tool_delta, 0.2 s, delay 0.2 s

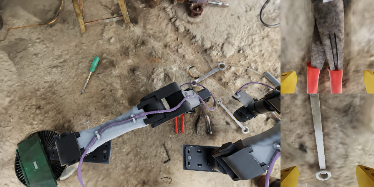R 489 777 124, 3 100 2, 82 -3 56, 66. L 196 855 151, 0 100 0, 100 0 0, 75. Camera 876, -4 96 28, 100 4 0

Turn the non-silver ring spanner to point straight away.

R485486569505500496499 L499498498502499500501
